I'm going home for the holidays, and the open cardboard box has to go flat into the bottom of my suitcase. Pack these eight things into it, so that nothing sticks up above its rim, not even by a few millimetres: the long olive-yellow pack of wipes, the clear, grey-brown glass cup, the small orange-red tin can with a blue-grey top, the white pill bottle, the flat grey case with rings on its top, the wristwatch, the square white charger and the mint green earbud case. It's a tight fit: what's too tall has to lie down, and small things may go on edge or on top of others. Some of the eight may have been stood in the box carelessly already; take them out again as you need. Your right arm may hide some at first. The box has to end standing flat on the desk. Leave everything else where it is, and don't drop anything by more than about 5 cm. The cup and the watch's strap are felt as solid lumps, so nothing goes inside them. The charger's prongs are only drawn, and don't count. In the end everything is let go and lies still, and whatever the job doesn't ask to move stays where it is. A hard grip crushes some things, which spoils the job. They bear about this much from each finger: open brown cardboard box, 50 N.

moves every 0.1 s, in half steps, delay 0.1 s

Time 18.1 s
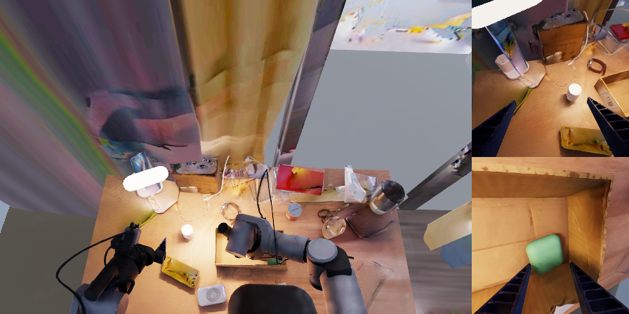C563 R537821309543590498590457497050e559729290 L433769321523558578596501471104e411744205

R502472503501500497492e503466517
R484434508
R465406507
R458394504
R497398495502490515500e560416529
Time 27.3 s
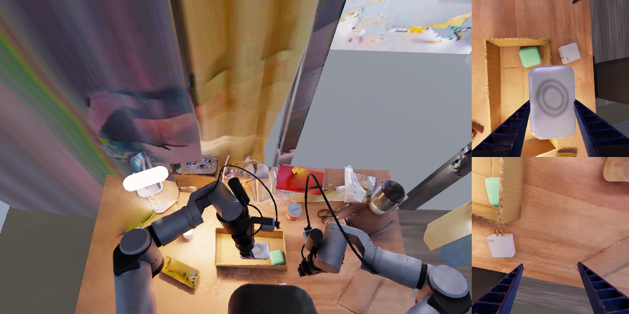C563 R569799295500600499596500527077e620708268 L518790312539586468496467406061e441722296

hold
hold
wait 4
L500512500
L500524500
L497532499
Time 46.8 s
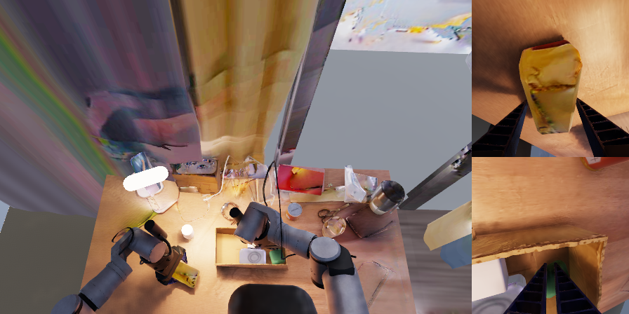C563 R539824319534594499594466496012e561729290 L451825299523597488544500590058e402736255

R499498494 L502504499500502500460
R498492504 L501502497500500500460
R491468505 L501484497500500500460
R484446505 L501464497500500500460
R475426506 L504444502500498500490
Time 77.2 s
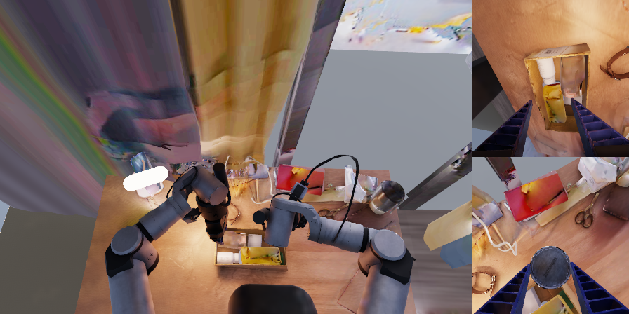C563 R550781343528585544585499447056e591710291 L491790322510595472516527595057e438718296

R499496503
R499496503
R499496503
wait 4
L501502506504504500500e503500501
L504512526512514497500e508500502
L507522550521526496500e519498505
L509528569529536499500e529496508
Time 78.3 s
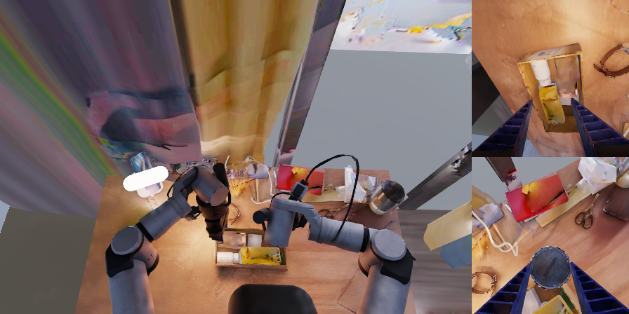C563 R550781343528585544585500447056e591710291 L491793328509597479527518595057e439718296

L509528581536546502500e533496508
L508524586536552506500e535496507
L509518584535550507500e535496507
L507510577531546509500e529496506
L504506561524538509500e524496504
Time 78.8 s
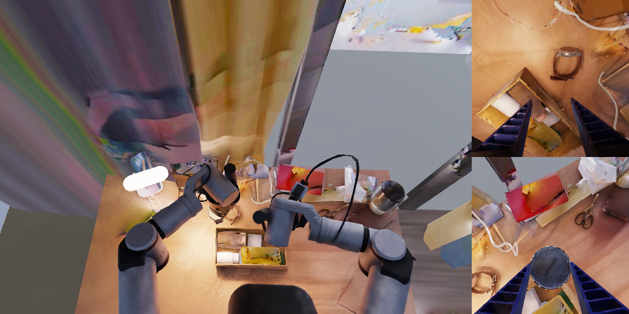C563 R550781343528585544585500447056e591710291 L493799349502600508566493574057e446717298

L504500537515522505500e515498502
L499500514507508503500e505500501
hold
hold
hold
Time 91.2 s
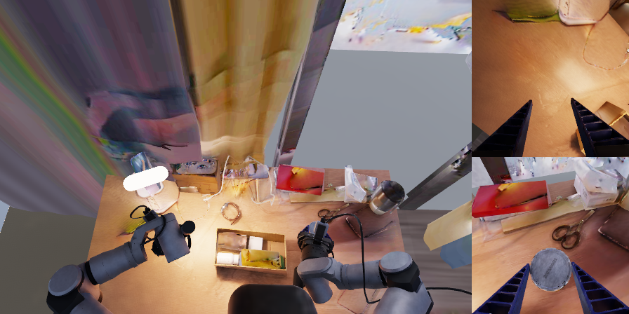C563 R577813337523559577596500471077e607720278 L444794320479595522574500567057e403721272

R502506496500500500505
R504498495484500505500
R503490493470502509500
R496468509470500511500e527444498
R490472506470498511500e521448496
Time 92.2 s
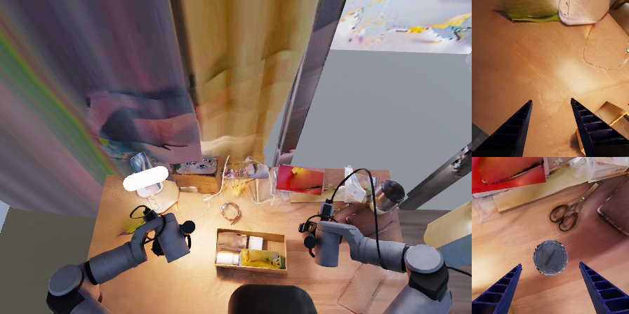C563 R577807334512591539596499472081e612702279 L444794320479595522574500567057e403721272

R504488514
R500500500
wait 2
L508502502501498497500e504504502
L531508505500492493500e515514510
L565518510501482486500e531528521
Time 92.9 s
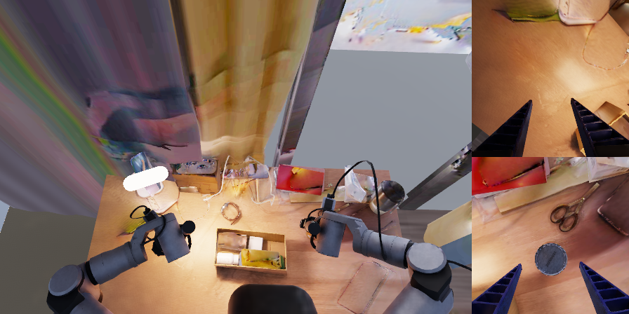C563 R577805336512591539596500471081e612700279 L447795321481596522572498570057e406723274

L594524513499476479500e548538529
L620528509496470474500e562544533
L640528504494466471500e576548536
L657524496491464470500e589546535
L665520487488464472500e600542533
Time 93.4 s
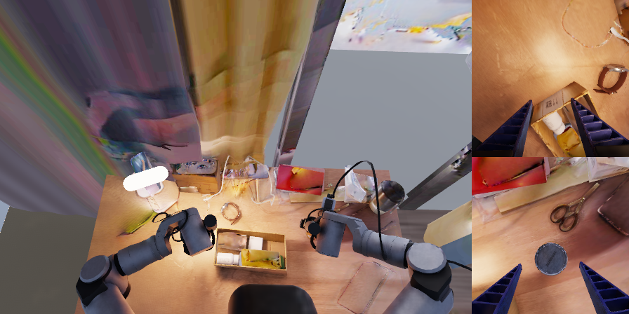C563 R577805336512591539596500471081e612700279 L479801322498599515546488588057e422733281

L669514477486464476500e606536529
L662508467485466479500e607528522
L651500460484470482500e600520514
L633498457485476486500e591514508
L611496459485480490500e578508505
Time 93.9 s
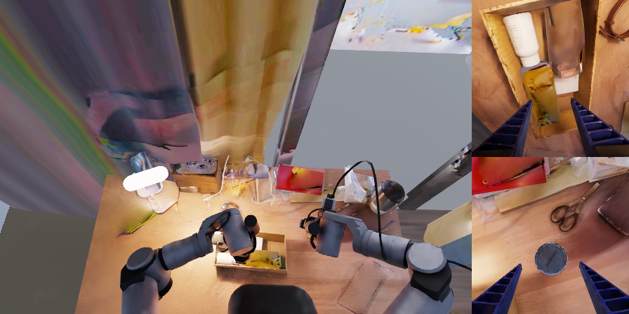C563 R577805336512591539596500471081e612700279 L516803314513599504518494598057e444740286

L580496466489486493500e558504500
L546496479493492497500e532502499
L518498491e513500499
L504500500
hold
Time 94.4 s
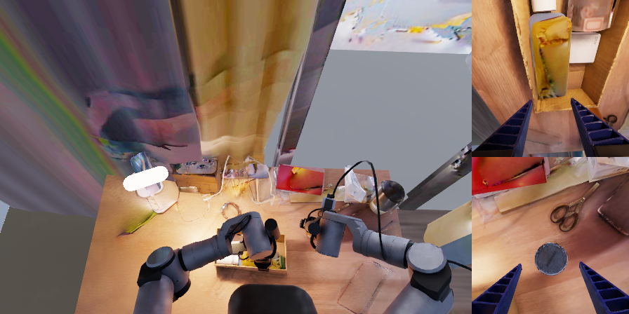C563 R577805336512591539596500471081e612700279 L530802308517599498509500600057e456741286

hold
hold
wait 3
L509508495500502500537
L514518489500502500537
L514520489499502498524
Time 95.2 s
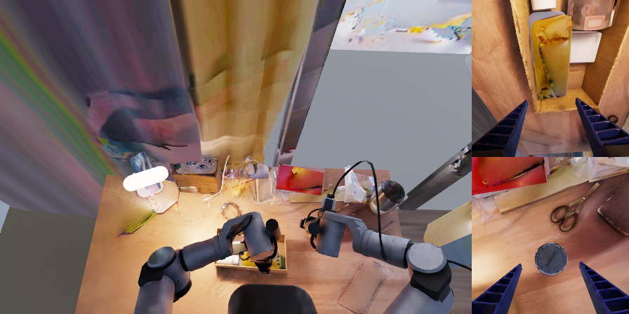C563 R577805336512591539596500471081e612700279 L532803307517599498510500599089e456741286

L506524494499502498505e495490508
L501526497e492488510
L495522503
L498520501
L498522501
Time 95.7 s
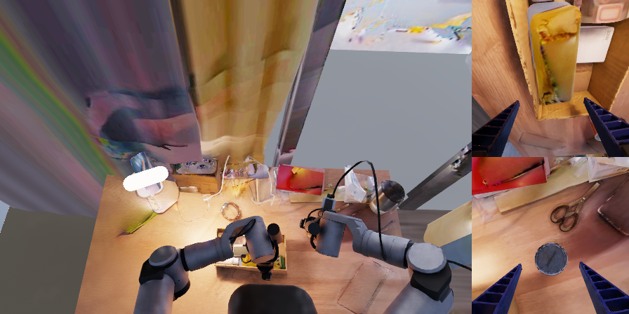C563 R577805336512591539596500471081e612700279 L533809307518598498511500599094e456741286

L499522498
L499520498
L499518498e499492505
L499516498e498490508
L495514503
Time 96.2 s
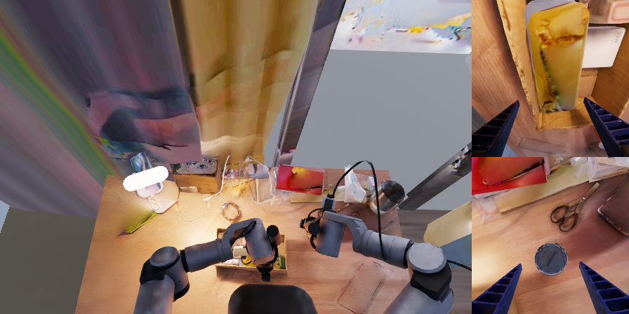C563 R577805336512591539596500471081e612700279 L533814306518598498511500599094e456741286

L498512501
L498512501
L499512498
L499510498
L501510497e500492504
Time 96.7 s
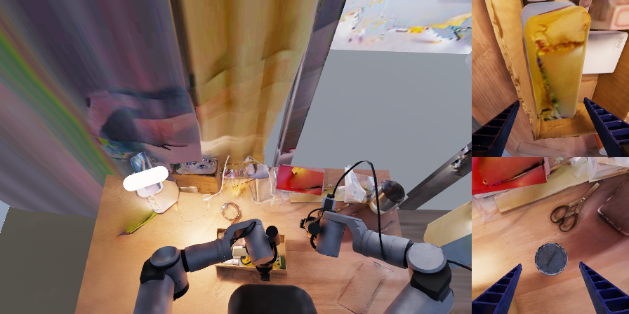C563 R577805336512591539596500471081e612700279 L533816306518598498511500599094e456741286

L501510497e500492507
L497510502
L497510502
L498510501500500500484
L499510498500500500484
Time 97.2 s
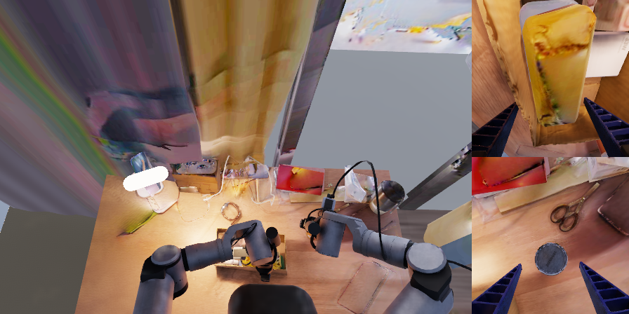C563 R577805336512591539596500471081e612700279 L533818306518598498511500599091e457740287

L499510498500500500491
L499508498
L500504500500500500488e501490509
L502502499500500500488e501488509
L498502501501500502486
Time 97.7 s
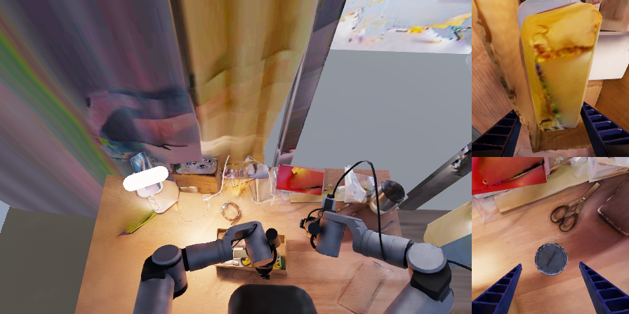C563 R577805336512591539596500471081e612700279 L533820306518598498511500599070e457740287

L498502501500498500490
L497502502500498500491
L497502502500500500492
L497502502500500500493
L497502502500500500493
L497502502
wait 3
L497502502500498500518
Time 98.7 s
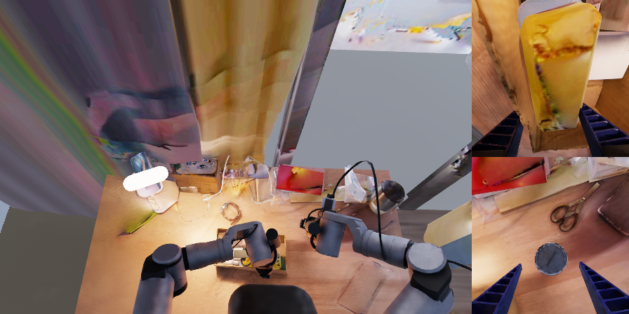C563 R577805336512591539596500471081e612700279 L533820306518598498511500599067e457739287

L497502502500498500518
L500502500500500500511
hold
L502472499
L502446499
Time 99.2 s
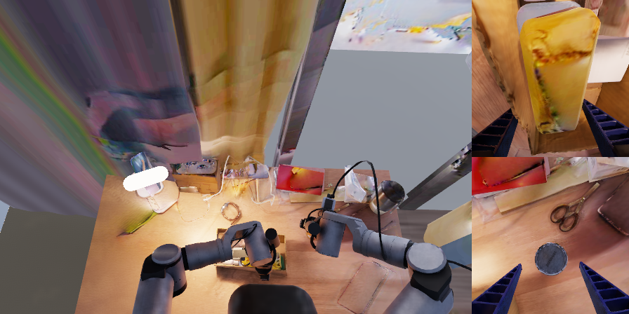C563 R577805336512591539596500471081e612700279 L532819306517598497511501599084e456738288

L494422506501504502500
L485414507502508503500
L466414514507518508500
L449422517507526512500
L445428517508528514467
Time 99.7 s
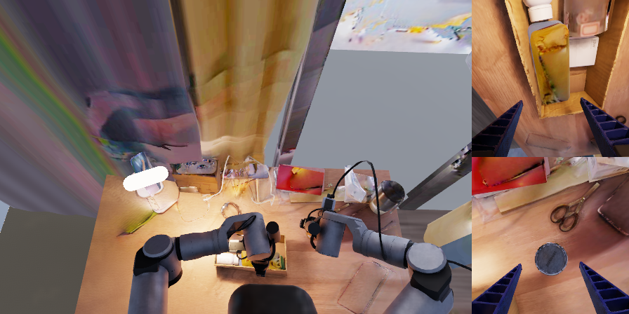C563 R577805336512591539596500471081e612700279 L525799308511599498523499597084e452730293

L448430518509526511467
L471458510506514506480
L494486506e495480508
Le499488505
hold
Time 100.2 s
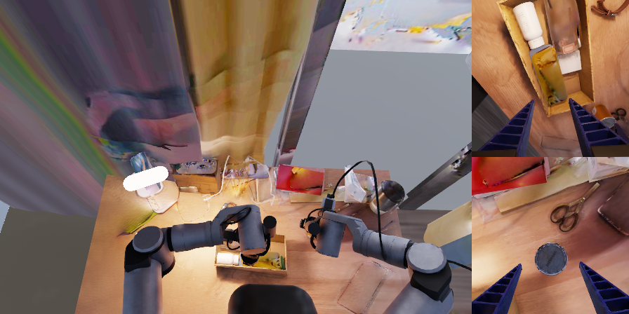C563 R577805336512591539596500471081e612700279 L519790310506600501534497594052e448722296

hold
hold
L491502505502502499500e493500500
L471508518504508500500e474502495
L443514530507514500500e451504492
L417520541511518503500e432504485
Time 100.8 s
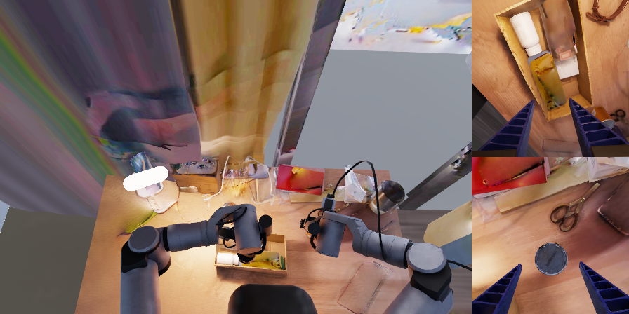C563 R577805336512591539596500471081e612700279 L512792314506600504539494592052e442722295

L396524544513522506500e418502477
L379526540514526508500e409498469
L370524532513530511500e406494461
L368522521514530515500e411490458
L377516513512528516500e422486456
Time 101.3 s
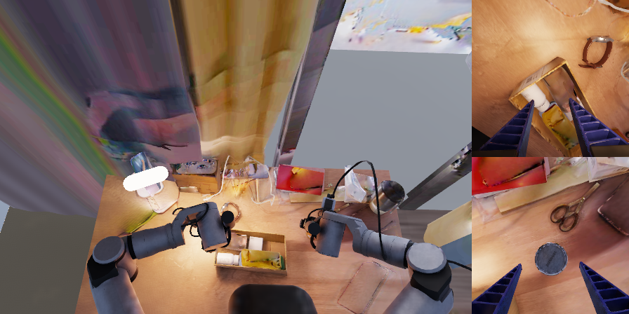C563 R577805336512591539596500471081e612700279 L481798324499599517561487578052e422721288

L394512506508526514500e436486459
L419506502505522511500e452486466
L452502498502514508500e472492482
L485500498e490496492
hold
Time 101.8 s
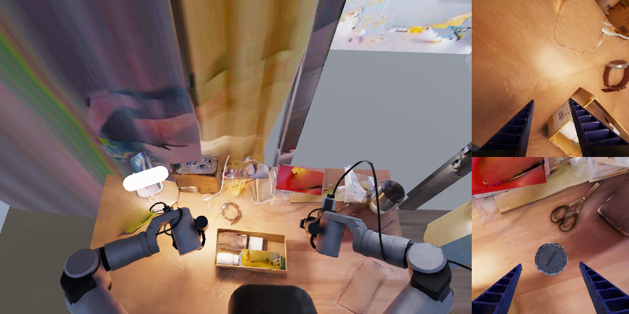C563 R577805336512591539596500471081e612700279 L463799325493597522573490567052e410718281

hold
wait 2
R502512499514496496500
R502522499528490492500
R501536478529488490500
R500534477530488491500
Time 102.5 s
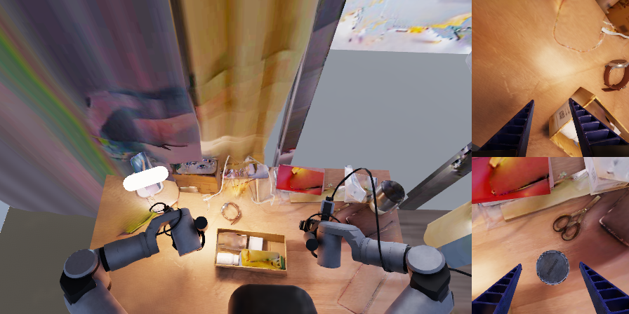C563 R578807338514582556597500476081e613706277 L463799325493597522574490567052e410718281

R497536476531488493500
R503536477531490493500
R503536477529490494500
R506536480532490495500e506576452
R510536485532490495500e503578447
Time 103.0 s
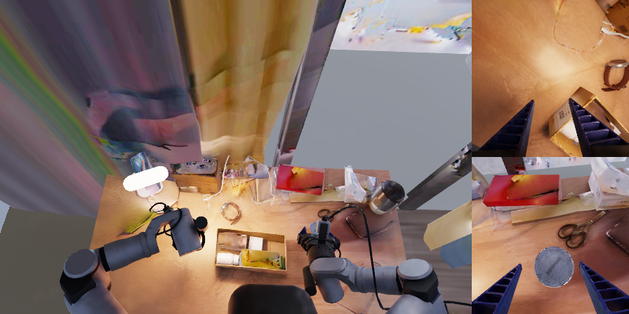C563 R576813336509558581599500488081e614721270 L463799325493597522574490567052e410718281

R511538487530492496500
R510532501533490496500
R511532503533490496500
R515524502519496496488
R513516502502500496488e496520481
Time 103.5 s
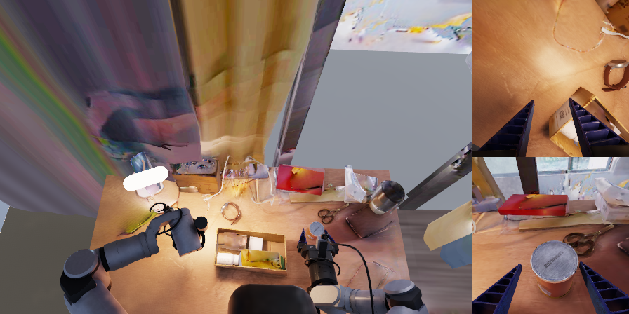C563 R577820337503535594600501497077e611736262 L463799325493597522574490567052e410718281

R507504503499500498460e503508486
R505504497500502500460
R505504497499502498460
R504504495499502498460
R504504495500500500460
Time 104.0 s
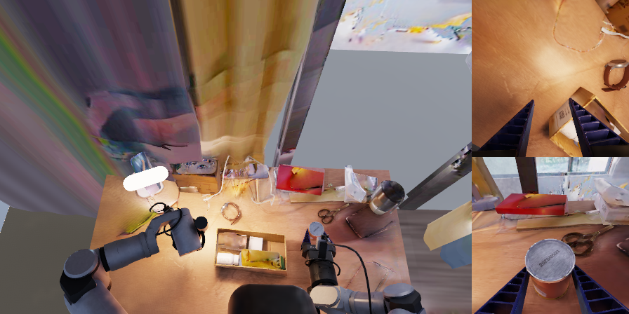C563 R577820338503535594600500497056e611738260 L463799325493597522574490567052e410718281

R504504495500500500460
R502504496
R503504498
R503486498496504500490
R502468496491508501490
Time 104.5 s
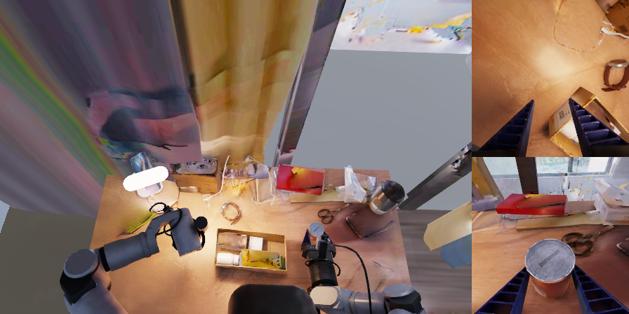C563 R578820337504536593600499496056e611736261 L463799325493597522574490567052e410718281

R497464499483514503490
R489468509477518505490
R488472507476520507490
R489472505476522507490
R491478501476522507490
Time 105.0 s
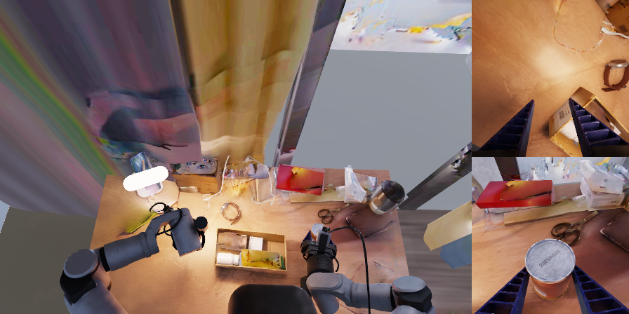C563 R579817333519558579597499477056e613730265 L463799325493597522574490567052e410718281

R488478503477520509490
R491482501477520509490
R492480502478522511490
R492484502479522512490
R492486502479522512490
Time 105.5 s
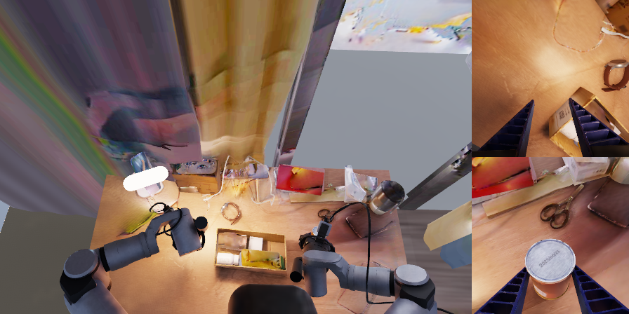C563 R578816329527577557591499458056e612725271 L463799325493597522574490567052e410718281

R497488502478522513490
R495488503479522515490
R498490504482524516490
R499492503482524516490
R499492503482522516490
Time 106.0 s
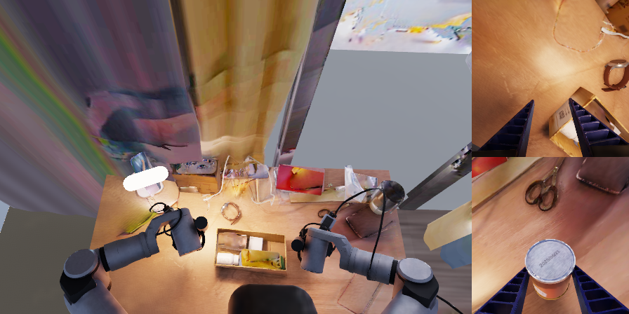C563 R577816325525592531580499440056e611721274 L463799325493597522574490567052e410718281

R498492504483522518490
R499494503484524519490
R501496502484524519490
R501498502482524520490
R499502498483524522490
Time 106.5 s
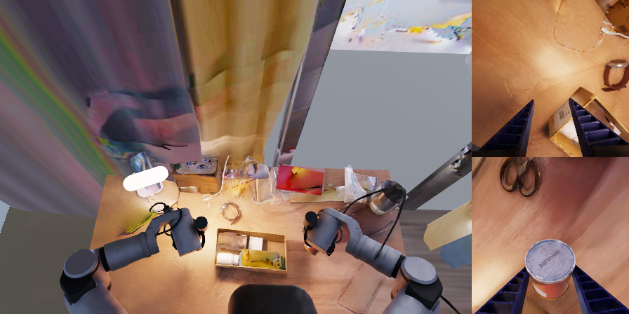C563 R576816322511599509566499425056e611720275 L463799325493597522574490567052e410718281

R501504497486524523490
R501506495486524523490
R503506498486526523490
R502508496486526523490
R501510497487524524490
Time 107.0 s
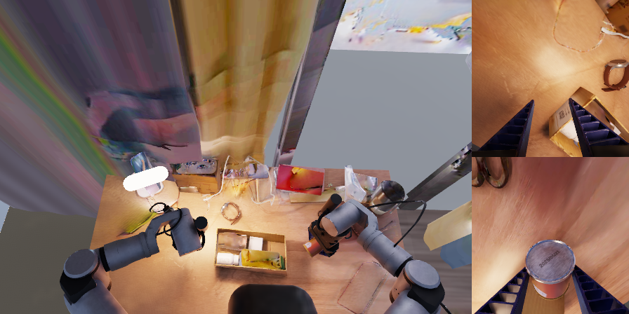C563 R575818319490599494548500413056e611722273 L463799325493597522574490567052e410718281

R501512497488524526490
R501512502490526527490
R502512503490526527490
R502514503495514515490
R504514502
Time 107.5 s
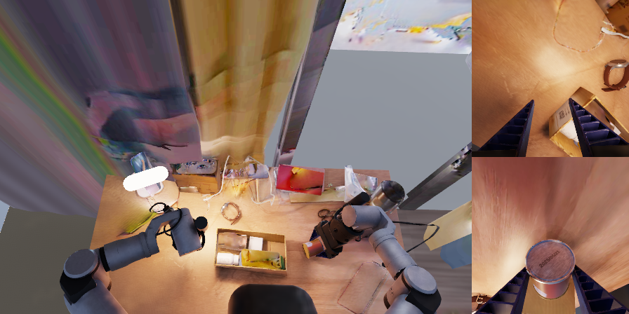C563 R575821319467594489531500405056e611726271 L463799325493597522574490567052e410718281

R499508503500500500529
R502504503500500500529
R502500503502500499525
R500498504502500499506
R501480502505500485500
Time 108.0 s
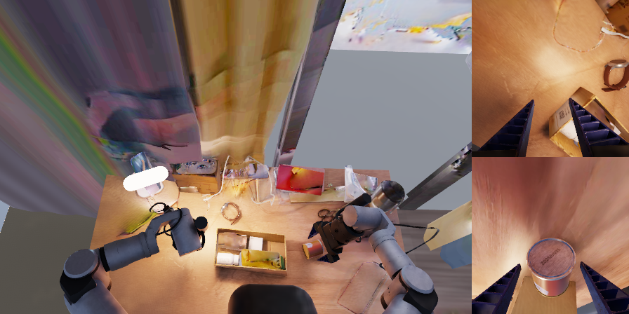C563 R574822319467594489531500405084e611726271 L463799325493597522574490567052e410718281

R501464502510500473500
R492450502511494472500
R490448503511494472500
R493450504512496469500
R492452502512496469500
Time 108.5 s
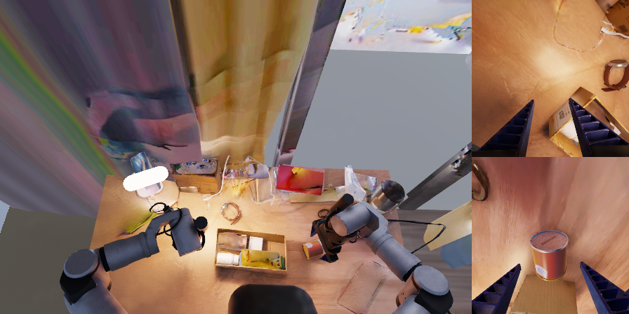C563 R575813318493600497529499404084e615719271 L463799325493597522574490567052e410718281

R490468503510450485500
R493486504503406498500
R499496503500398500500
R500496504502398499500
R499496505502398499500
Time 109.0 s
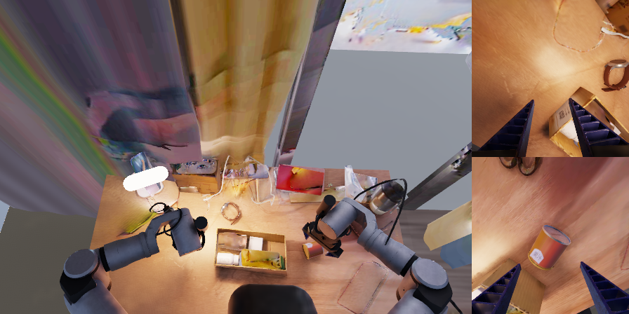C563 R575809318500600499586500450084e613715274 L463799325493597522574490567052e410718281

R499498505502396499500
R500496507502396499500
R500496504502398499500
R497496507502442499500
R498496504502486499500
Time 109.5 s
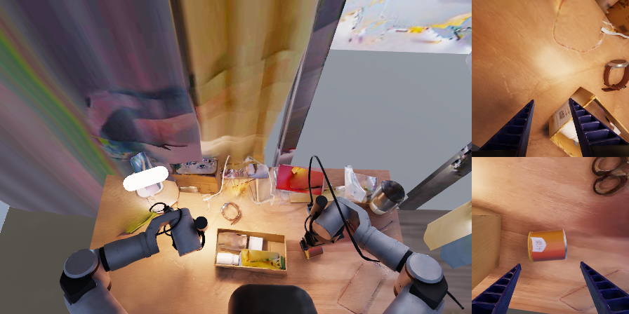C563 R575809318500600499595500530084e612714276 L463799325493597522574490567052e410718281

R499496505
R500496504
R500496504
R500496504
R499498505
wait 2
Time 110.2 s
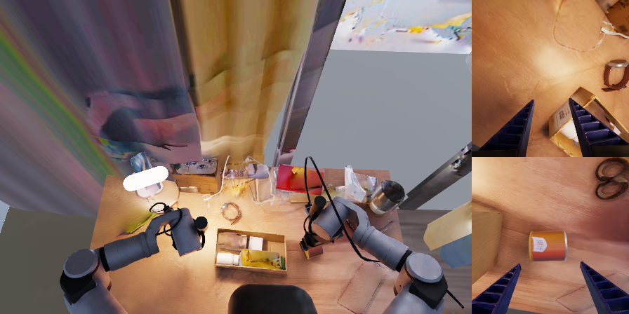C563 R575809318500600500595500531084e611714276 L463799325493597522574490567052e410718281

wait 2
R498518501505498501500
R498536501512496504500
R498548489510494505500
R500548488510494505500
R498532489505498504490
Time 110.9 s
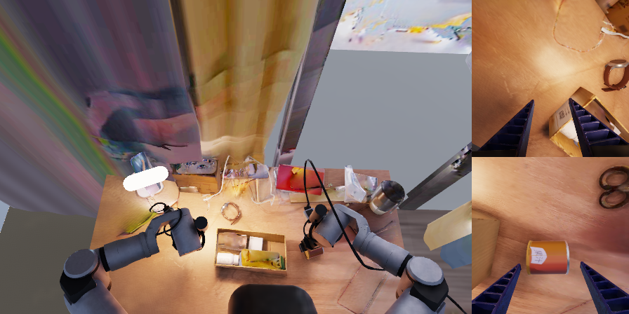C563 R574816320497599510594499535084e613717274 L463799325493597522574490567052e410718281

R500518488498500501490
R500508496500500500460
R500508496500500500460
R501506495498500501460
R501506495497500499460
